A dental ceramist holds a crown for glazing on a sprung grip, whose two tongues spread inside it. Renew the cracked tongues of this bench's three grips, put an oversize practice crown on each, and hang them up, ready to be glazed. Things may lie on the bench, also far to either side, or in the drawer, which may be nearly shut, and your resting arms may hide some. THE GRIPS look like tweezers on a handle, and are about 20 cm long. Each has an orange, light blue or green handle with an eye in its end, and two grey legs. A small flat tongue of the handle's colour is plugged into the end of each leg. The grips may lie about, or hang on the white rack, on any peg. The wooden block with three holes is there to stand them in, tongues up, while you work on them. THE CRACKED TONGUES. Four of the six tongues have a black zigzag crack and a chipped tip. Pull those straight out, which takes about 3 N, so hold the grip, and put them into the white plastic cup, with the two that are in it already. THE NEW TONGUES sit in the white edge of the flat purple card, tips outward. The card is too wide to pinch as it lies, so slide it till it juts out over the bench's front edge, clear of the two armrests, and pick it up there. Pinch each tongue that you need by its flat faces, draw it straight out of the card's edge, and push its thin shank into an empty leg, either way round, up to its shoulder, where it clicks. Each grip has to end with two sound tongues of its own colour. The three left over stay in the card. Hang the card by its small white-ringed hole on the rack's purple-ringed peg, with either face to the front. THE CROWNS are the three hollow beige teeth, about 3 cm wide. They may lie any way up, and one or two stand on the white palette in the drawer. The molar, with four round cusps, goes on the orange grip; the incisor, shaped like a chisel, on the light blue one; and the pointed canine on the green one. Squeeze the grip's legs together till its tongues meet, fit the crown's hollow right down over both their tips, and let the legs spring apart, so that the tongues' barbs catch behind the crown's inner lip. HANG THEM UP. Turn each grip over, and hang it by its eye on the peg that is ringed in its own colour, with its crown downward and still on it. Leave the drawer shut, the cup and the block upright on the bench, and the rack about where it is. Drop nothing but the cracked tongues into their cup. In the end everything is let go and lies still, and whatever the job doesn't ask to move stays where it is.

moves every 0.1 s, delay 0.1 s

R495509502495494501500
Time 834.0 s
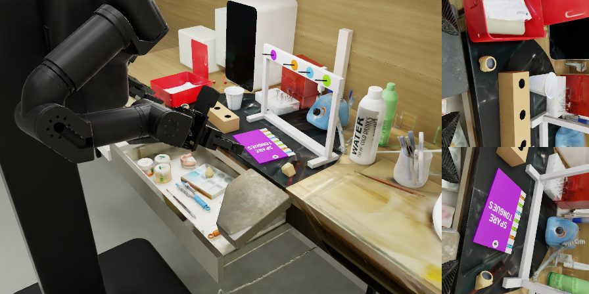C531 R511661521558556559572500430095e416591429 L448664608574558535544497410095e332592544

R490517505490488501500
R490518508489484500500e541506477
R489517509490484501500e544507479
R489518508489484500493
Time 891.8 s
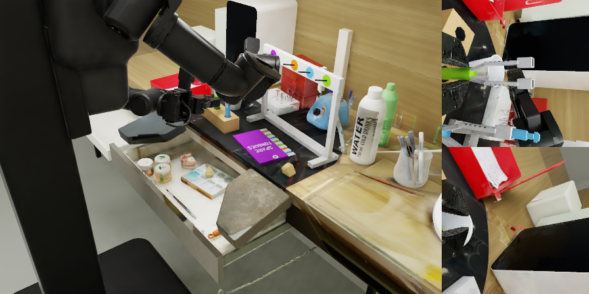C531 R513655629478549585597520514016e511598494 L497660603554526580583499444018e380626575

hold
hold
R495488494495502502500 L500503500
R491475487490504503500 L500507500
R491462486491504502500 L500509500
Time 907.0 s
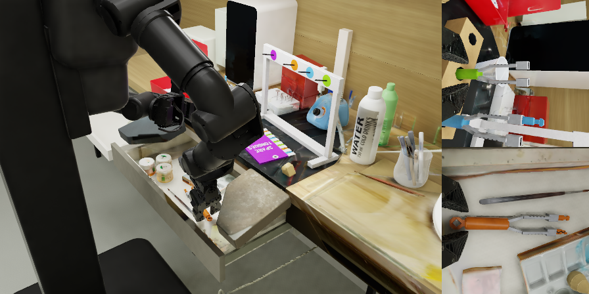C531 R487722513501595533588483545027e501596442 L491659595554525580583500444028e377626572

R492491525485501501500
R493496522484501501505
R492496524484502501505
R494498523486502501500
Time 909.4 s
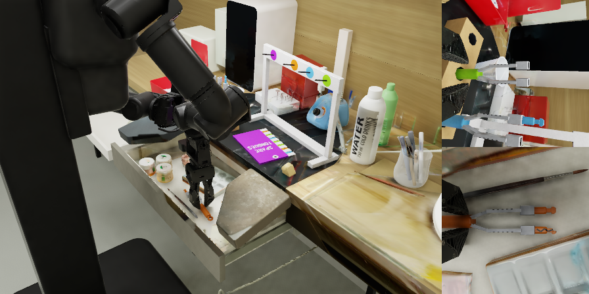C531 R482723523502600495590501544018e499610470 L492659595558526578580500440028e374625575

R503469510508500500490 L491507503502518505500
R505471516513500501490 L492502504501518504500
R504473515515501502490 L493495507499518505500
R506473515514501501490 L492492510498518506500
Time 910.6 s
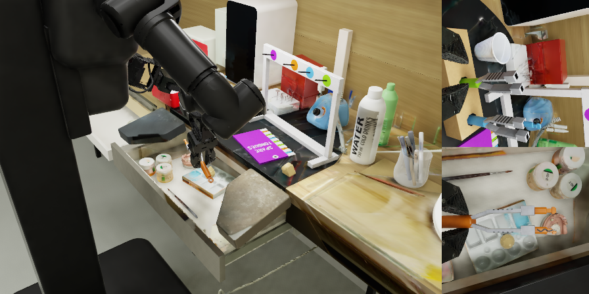C531 R484690545496590544591485539018e505596446 L482652602584549522525501403028e352591620

R508464526515500500490 L490471514494514508500
R508466525515501500490 L491469511493514508500
R507467526515500501490 L493469505492512508500
R507469525514500501490 L494469501491510508500
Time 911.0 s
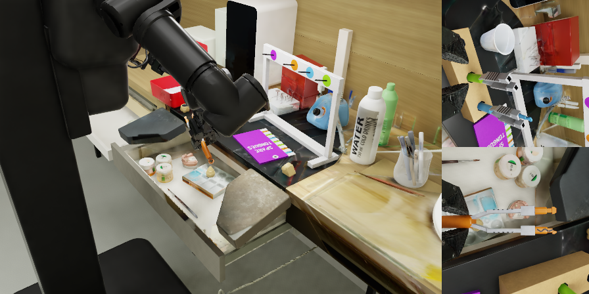C531 R485677555495579561591479535018e505592442 L478643604580560501509490401028e351573632

R508471524514500501490 L496470492490508508500
R507472525515499501490 L498471488489506509500
R510476522514499500490 L503472479487503509500
R510478520514499500490 L508472477487501508500
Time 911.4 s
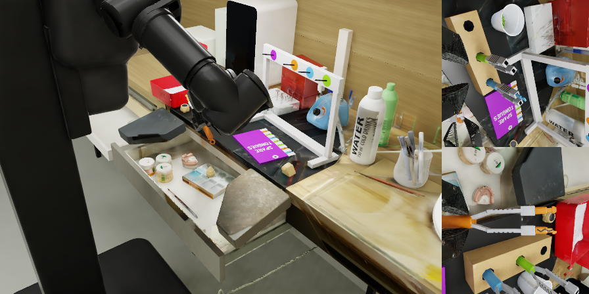C531 R487664567492562578591473531018e505589439 L475633595568571480504469405028e355565636

R508486514510500500490 L510477480490499505500
R507494506505500500490 L510484489495499502500
R505495505504500500490 L506491490496499502500
R505496504504500500490 L504494492496499502500
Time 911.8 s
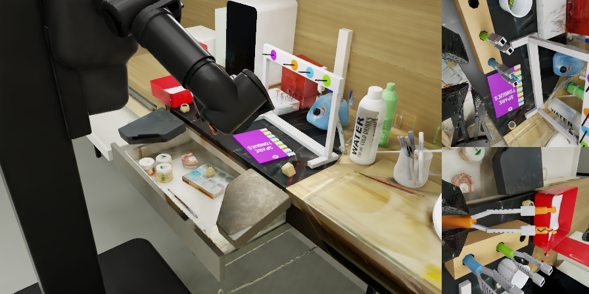C531 R489660571491554583591471529018e505589438 L477628589564572474507461408028e359574636

R504498503503500500490 L503495494497499501500
R504498503502500499490 L502497495498499502500
R504496503503500499490 L502497493497500502500e507511499
R503495504503500500490 L503496493497500501500
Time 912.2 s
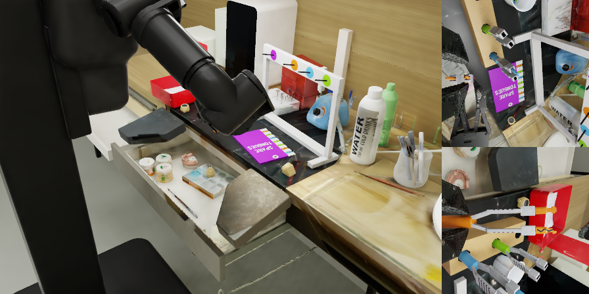C531 R489659572491551585591470528018e505589438 L478626586563573472509457410028e362577636

R503498502502500500490 L502496496498499501500
R503498502 L501497498
L501499500
hold
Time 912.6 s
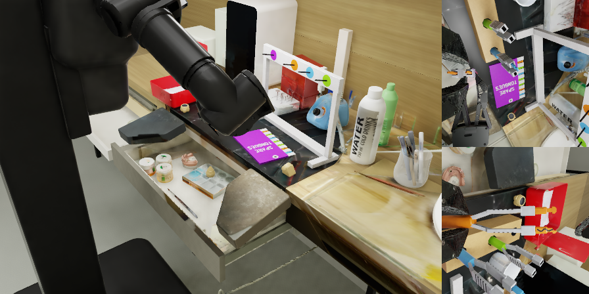C531 R490659572491550586591469527018e505589438 L478626586562573471510456411028e363580635

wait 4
L503507497
L505513495499499500500
L504513495
L503511496499500501485
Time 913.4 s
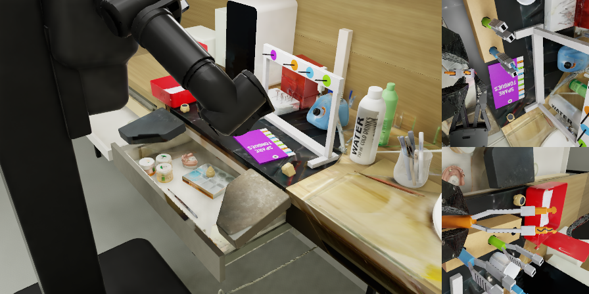C531 R490659573491550586591469527018e505589438 L480629585563572471511456411028e364583634

L503509496499500501485
L504507497500500500488
L504507498500500500495
L503507498
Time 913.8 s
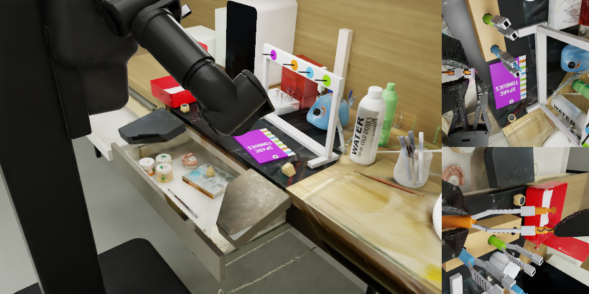C531 R490659573491550586591469528018e505589438 L481632583562573470511455412014e366586633

L503506498
L502505498
L501503499501500500495
L501501501501500500495
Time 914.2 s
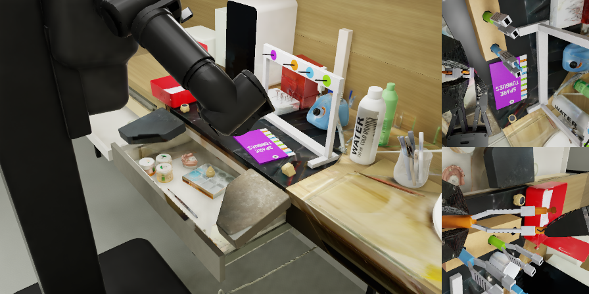C531 R490658573491550586591469528018e505589438 L482634582562573471511455411011e367588633

L501500501
L500500501
hold
hold
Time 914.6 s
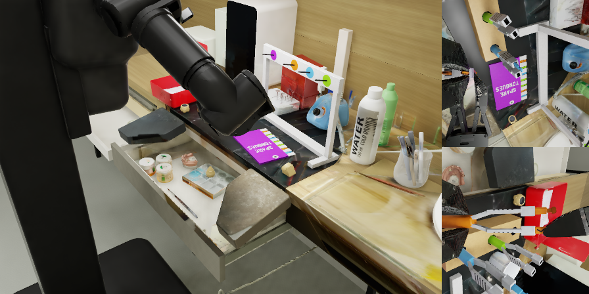C531 R490658573491550586591469528018e505589438 L482634582562573471511455411008e367588633

hold
L500501500500500500493
L500500500500500500493
hold
hold
